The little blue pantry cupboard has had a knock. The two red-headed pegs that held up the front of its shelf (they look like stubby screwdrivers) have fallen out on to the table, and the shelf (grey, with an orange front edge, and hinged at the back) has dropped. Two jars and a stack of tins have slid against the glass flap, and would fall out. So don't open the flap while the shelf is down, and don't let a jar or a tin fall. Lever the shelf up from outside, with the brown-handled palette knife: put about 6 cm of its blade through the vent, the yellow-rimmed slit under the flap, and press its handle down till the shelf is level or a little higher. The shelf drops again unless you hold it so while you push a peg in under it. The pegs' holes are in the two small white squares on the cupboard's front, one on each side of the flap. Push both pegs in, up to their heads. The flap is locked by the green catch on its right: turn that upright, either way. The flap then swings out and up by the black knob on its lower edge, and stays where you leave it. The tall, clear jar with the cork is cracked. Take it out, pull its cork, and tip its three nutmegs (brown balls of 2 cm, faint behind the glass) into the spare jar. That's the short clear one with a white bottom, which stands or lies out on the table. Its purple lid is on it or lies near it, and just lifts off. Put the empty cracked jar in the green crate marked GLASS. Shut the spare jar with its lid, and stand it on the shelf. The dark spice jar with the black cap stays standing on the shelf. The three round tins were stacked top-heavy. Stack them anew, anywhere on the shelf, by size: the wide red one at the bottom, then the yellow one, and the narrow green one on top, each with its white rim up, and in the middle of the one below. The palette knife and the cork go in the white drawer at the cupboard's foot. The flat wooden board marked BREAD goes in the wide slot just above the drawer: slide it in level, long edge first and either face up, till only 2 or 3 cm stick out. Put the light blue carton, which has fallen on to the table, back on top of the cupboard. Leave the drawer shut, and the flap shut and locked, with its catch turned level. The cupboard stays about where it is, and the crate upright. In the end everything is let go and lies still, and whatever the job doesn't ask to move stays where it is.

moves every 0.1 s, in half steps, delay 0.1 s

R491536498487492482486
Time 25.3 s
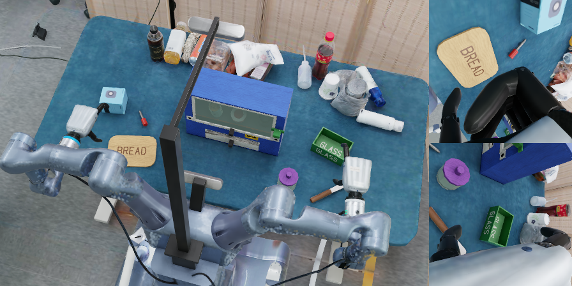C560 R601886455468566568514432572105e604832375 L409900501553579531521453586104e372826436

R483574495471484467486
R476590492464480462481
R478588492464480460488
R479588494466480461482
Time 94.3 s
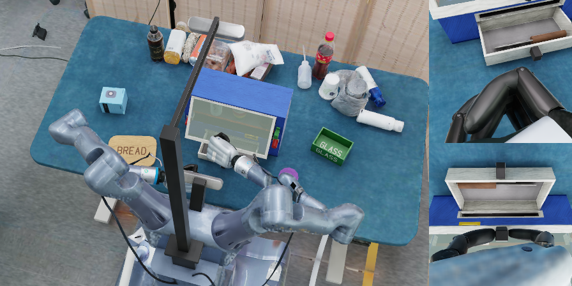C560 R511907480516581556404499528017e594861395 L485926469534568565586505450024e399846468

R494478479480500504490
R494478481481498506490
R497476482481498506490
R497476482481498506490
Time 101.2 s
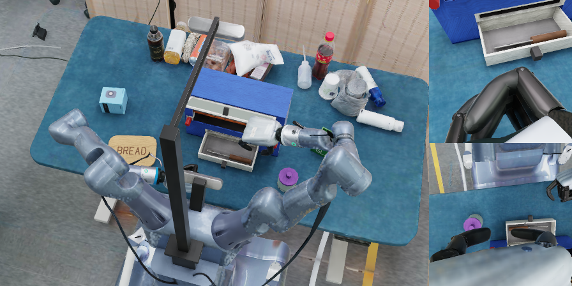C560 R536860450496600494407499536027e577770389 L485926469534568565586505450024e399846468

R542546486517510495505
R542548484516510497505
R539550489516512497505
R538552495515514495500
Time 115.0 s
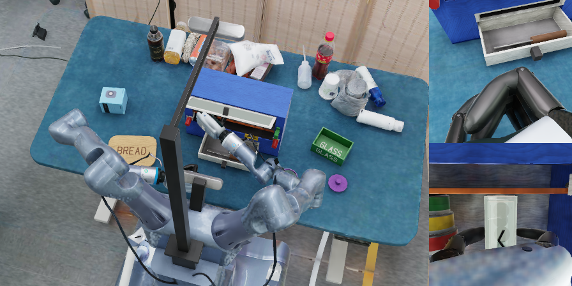C560 R504899519524519595403500524040e574870420 L485926469534568565586505450025e399846468

R487496439
R484500426
R481502418
R483500420
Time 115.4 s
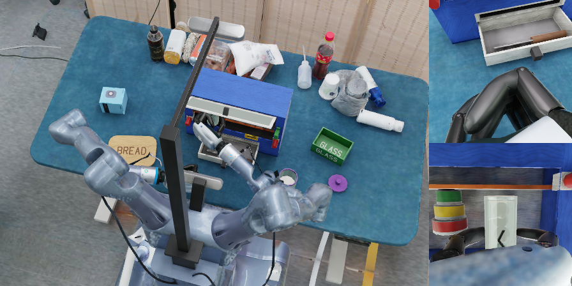C560 R500898505524519595403501524040e578872411 L485926469534568565586505450025e399846468

R514514422496488501490
R545526425496478501490
R562540426503476495490
R550548418506474499490e530474488
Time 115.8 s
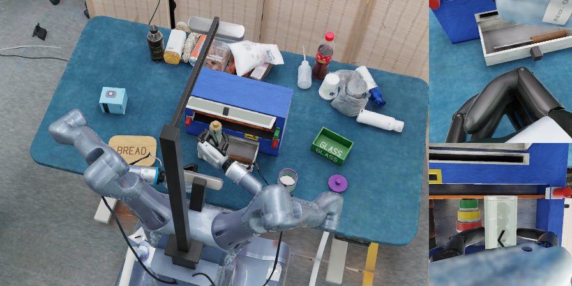C560 R506903489513522597401500513040e585869405 L485926469534568565586505450025e398844468

R527530448504482499490e512492488 L481454518498500498500
R509504482504494499490 L464408537496500499500
R500492500 L469384551496500499507
L480382548496500499507
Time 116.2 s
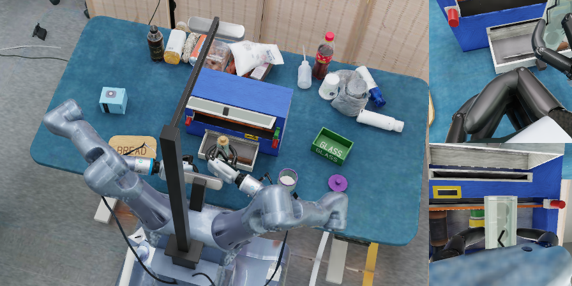C560 R510908482505521598400500505040e588866404 L480914474534570563587502450025e397833470

L516384542498500498509
L545390534498498498508
L582414524498498498508
L603436516498496500506
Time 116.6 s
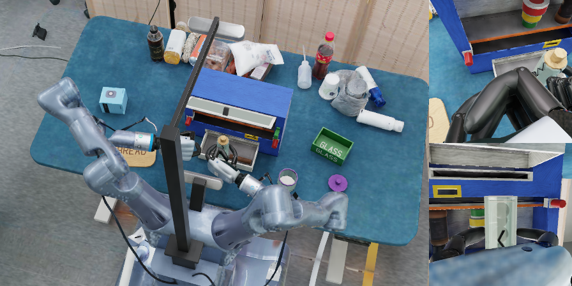C560 R510907482505520598400500505040e588866404 L488890482534572561587499451031e402812473

L619470507496496503505
L625494505496496503500
L577506496494498503500
L525502493
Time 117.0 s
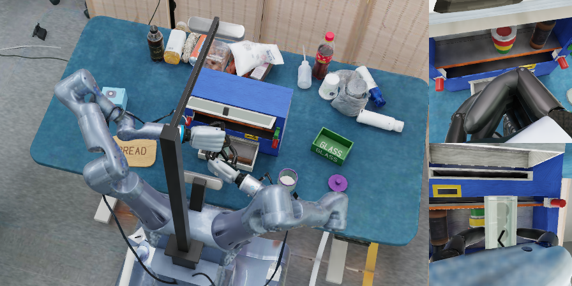C560 R510907482505520598400499505040e588866404 L509886483532573560589500454032e410810477

hold
hold
hold
L502512498
L502526498
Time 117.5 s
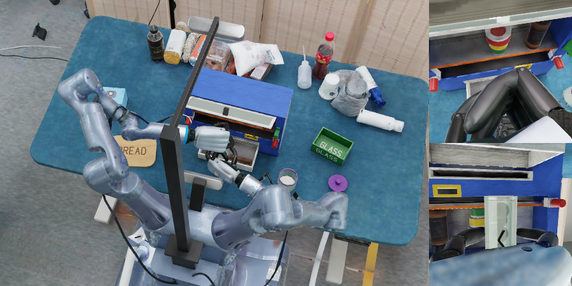C560 R510907482505520598400499505040e588866404 L510887483531573560589500454032e412811478

L500532500
L502532500
L502524500
L500516498
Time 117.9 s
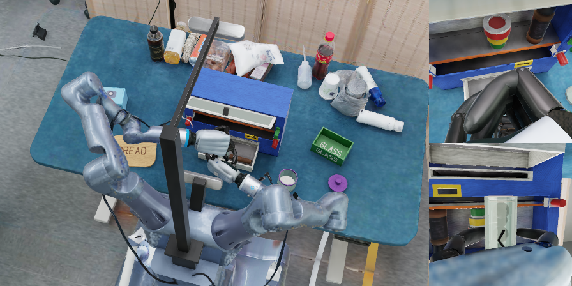C560 R510907482505520598400499505040e588866404 L510893483531574560589500454032e413816479

L500508500500500498464
L500504500500500498464
L500502500500500500487
L500502500500500500487
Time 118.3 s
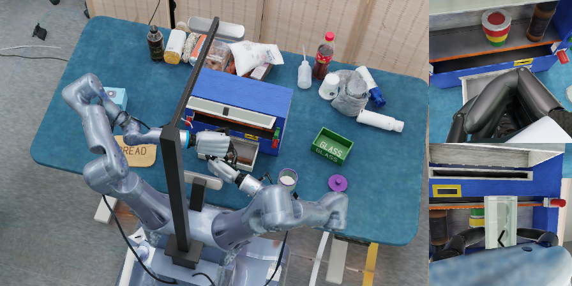C560 R510907482505520598400499505040e588866404 L510894483532573560589499454017e413817479

L500502500500500500487
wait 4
L498496500
L498490500
L500476500
L500466502
L503470504
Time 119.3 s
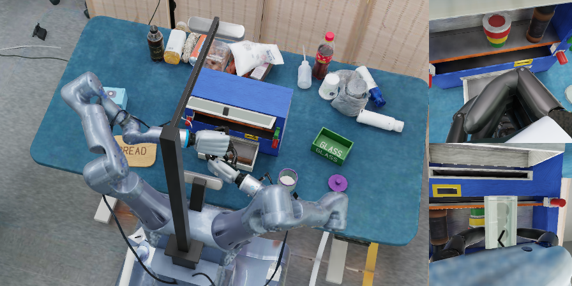C560 R510907482505520598400499505040e588866403 L510890483532574560589499454017e413816479

L503480506
R542510476486500490490 L513534518
R585518452472500481490 L522584531
R609524441465502476490 L524610532
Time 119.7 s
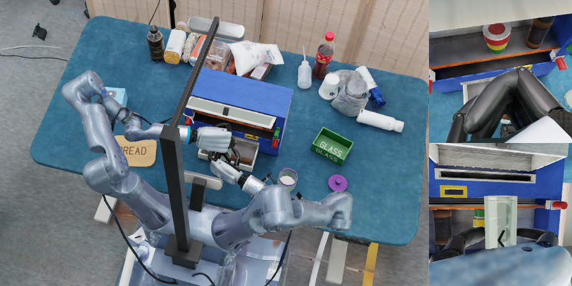C560 R518910478507530595400507505040e593858401 L513895487533573560589499454017e416820480

R607512442465502478490e559392457 L520620533
R607514442465500478490e546388461 L524614532500498502490
R608506444469500477490 L518620531
R607514442467500476490 L518582519
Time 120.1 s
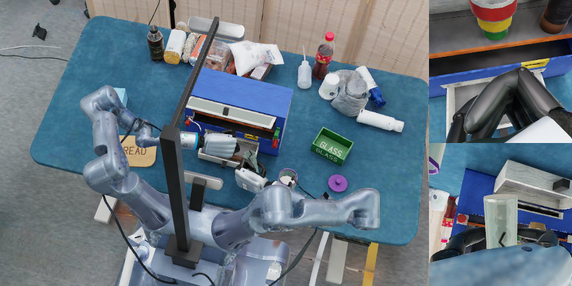C560 R539912466513552585402521502040e604836395 L517919495530574560589500455017e424837480

R605516442467498476490 L512556508
R605520450467498478490 L509538502
R605528454467498478490e496434511 L504534501
R604542469469496477490e495466517 L502530502
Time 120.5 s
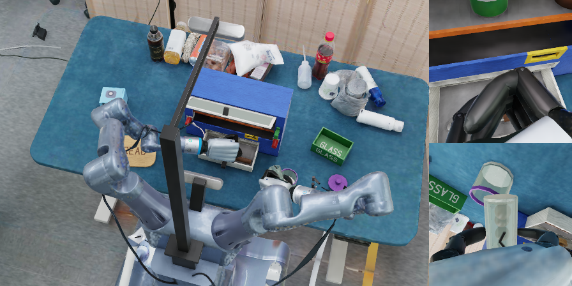C560 R561917454523569568407535495040e605819397 L519929497531574561589500455017e429848478

R602552481474496478490 L500530502
R558532493485496486490 L502520500
R511510496495496497490 L502510498
R492500499
